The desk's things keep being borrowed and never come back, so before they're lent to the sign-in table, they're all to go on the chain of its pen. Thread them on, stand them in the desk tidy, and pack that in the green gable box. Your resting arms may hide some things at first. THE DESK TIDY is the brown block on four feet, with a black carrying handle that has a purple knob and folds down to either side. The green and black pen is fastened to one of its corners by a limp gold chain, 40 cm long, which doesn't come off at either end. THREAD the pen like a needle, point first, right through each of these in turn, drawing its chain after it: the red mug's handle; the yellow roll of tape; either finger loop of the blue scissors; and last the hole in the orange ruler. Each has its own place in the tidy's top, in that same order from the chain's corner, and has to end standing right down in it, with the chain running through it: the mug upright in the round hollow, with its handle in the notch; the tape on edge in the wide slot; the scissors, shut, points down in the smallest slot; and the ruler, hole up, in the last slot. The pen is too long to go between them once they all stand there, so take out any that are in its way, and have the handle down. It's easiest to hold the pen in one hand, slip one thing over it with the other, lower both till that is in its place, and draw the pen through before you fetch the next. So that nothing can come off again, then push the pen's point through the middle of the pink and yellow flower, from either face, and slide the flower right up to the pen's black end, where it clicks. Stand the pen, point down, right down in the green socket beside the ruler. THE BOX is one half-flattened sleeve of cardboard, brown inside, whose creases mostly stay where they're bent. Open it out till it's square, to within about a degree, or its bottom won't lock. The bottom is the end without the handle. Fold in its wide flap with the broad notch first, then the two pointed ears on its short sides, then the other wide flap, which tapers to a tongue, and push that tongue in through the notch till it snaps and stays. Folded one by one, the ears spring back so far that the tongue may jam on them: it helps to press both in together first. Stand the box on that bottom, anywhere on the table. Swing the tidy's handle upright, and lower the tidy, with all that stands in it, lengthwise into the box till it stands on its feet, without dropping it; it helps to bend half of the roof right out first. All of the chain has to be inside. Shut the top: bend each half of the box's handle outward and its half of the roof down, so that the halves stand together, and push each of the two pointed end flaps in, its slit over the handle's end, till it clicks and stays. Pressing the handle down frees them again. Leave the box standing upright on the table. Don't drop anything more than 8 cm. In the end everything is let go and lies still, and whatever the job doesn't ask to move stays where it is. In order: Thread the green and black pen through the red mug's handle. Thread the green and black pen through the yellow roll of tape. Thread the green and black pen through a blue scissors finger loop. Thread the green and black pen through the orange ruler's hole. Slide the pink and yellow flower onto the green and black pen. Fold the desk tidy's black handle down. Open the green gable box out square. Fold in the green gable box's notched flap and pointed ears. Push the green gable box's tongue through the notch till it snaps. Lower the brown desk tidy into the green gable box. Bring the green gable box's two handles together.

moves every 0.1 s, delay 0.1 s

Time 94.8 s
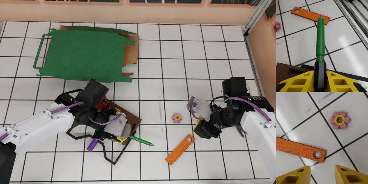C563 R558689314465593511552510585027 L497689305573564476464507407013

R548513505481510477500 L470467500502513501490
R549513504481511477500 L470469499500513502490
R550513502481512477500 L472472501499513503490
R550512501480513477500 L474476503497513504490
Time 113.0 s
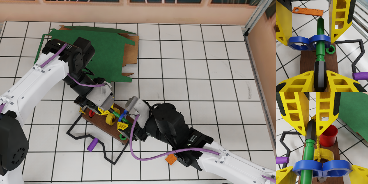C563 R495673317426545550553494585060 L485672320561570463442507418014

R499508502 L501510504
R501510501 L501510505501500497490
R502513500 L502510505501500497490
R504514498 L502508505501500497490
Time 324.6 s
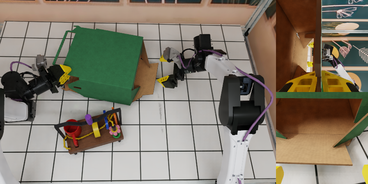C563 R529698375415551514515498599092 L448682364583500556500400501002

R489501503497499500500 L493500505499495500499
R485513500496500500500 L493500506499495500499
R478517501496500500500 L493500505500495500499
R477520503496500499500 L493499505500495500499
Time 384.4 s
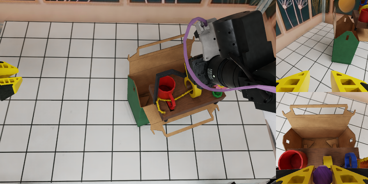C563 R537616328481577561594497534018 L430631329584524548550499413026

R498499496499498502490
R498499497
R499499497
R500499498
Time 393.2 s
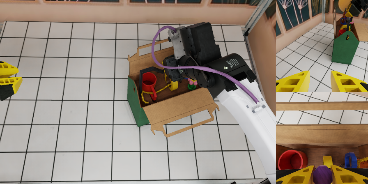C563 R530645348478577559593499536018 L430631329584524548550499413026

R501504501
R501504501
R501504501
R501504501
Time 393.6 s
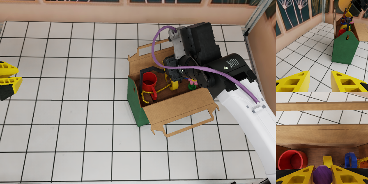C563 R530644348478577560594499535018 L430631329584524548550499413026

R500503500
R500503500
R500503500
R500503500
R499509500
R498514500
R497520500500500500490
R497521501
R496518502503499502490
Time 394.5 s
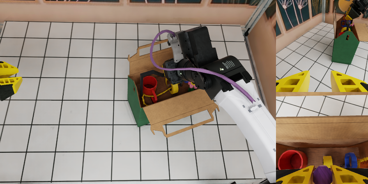C563 R530651347480580557594499534018 L430631329584524548550499413026

R495514502504499502490
R495511503506499503490
R495510502506499503490
R495509502507499503490
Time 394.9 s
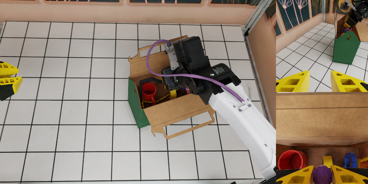C563 R531661347481581555594499534018 L430631329584524548550499413026

R496506502507499503490
R495499502507499504490
R495494502507499504490
R495492502507499503490
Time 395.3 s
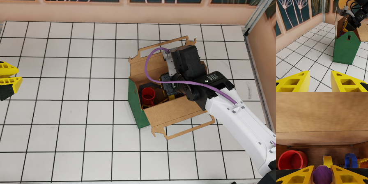C563 R531668347481581555594499534017 L430631329584524548550499413026

R496495502506499503490
R496498501505499502490
R497500500504499502490
R497501499503498501490
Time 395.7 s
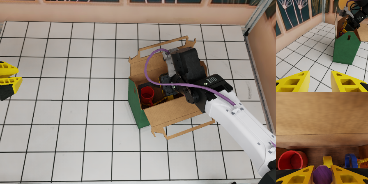C563 R530669348480579558594499533018 L430631329584524548550499413026

R497499498503498501490
R497502497502498501490
R497505498502498501490
R497505498
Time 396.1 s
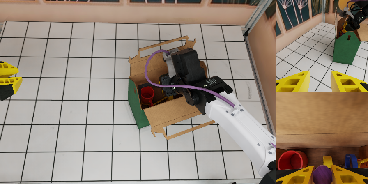C563 R530669348480578559594499533018 L430631329584524548550499413026

R497505499
R496505499
R496505499
R496505499
R496505499
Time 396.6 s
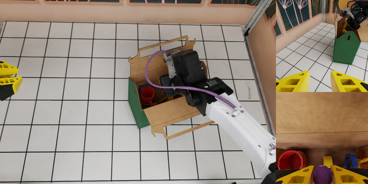C563 R530669348480578559594499533018 L430631329584524548550499413026

R497505499
R497505498
R498505497
R498505497
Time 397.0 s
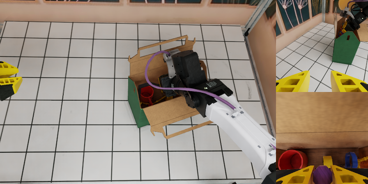C563 R530669348479576561594499533018 L430631329584524548550499413026

R498505497
R498505497
R498505498
R499505498
R499505498
R499504498
R499504498
R500504498
R499504498
R500504498
R500504498
R500504498
R500504498
R499502499499500500514 L500500500500500500515
R499500500500500500513 L500500500500500500515
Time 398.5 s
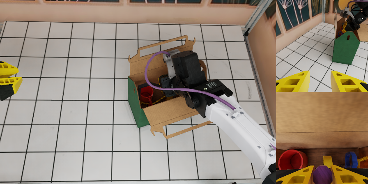C563 R530669348479576561594499534018 L430631329584524548550499413029

R501492497500500500510 L500500500500500500508
R507484495
R509472491
R510460486
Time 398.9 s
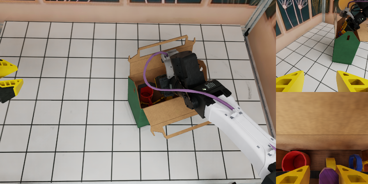C563 R528669349477575562594500535029 L430631329584524548550499413040

R512447482
R514440478
R515447477
R521450473498503499500 L518488507498501501500
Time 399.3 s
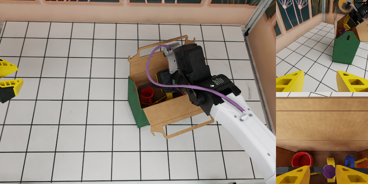C563 R528657347475574563593500536029 L430631329584524548550499413040

R526452470497502498500 L535477513496503502500
R537457474499500499500 L545475517496503504500
R548461479503498501500 L545474518498501505500
R556469482504497501500 L539479519498498506500
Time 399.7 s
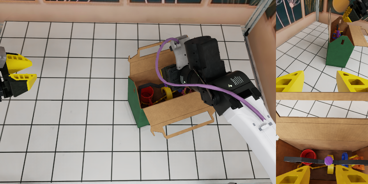C563 R531644343472571564592501539029 L441628332587528540544493410040

R543480484502497500500 L524484517500496505500
R536486482502494500500 L524486519500497505500
R536489483502493501500 L527490522499497504500
R544486482503492502500 L537492524499499505500
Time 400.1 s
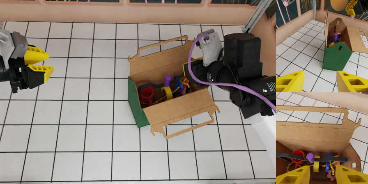C563 R544636342467565569590500543029 L452624335587533538542491410040

R535487483502495502500 L528495520500498504500
R529486481503492503500 L527495522500497504500
R528485480503491504500 L529494524500497504500
R537481480504491505500 L538493526500499505500
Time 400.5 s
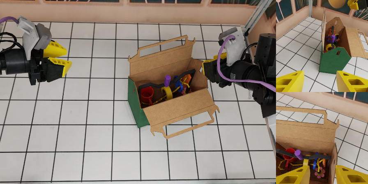C563 R555633343462559571588500548029 L462625338586538533540488409040

R528483481503493503500 L529495521501499504500
R523478481504491504500 L527497521501498504500
R524477483505490505500 L530498521500498504500
R533476484505490506500 L539498523500499504500
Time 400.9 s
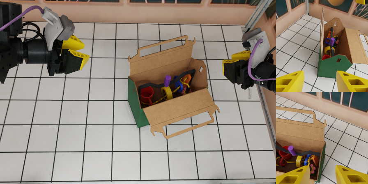C563 R567628341456553572585498553029 L473625343586542529538487408040

R524483485502493505500 L531500518499499503500
R506489484499493505500 L529503518498498503500
R495494482497495504500 L530503520498498504500
R494494483496498504500 L539503521498499504500
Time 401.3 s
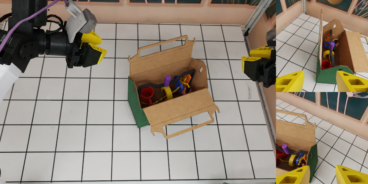C563 R576625341450547573581495558029 L484626348586545526535485408040

R497494486495500504500 L531505515498499504500
R498495487495501504500 L529510514497498504500
R499495487495501503500 L526510515497498504500
R498497488495501503500 L529508517498499503500
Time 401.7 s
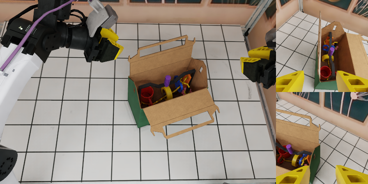C563 R574624340448546572579495561029 L494628352585548522534483407040

R499501489494502503500 L528510514498499503500
R499504492494502503500 L520510511498498503500
R499503494496501502500 L515509508499498503500
R500501496 L512507508500498502500
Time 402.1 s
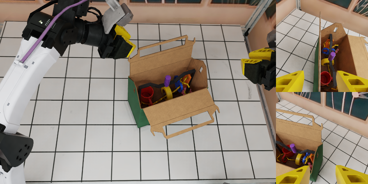C563 R574623338447547571580499560029 L502631355584551519532481407040

R500499498 L512508508
L512509508
L512508508
L512507509502499501500
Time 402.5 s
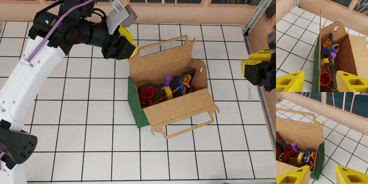C563 R574624337447548570580501560029 L504633355583552518532479408040

L512508510
L512508510502499501500
L510504508503498501500
L508499507504498500500
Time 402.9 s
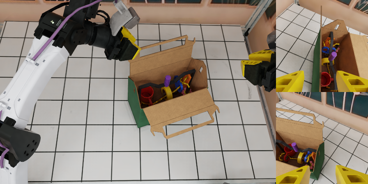C563 R574624337447548570580501560029 L505636356583554516532478408040

L507497507504498500500
L506497507504498500500
L506497507504498500500
L506498506504499500500
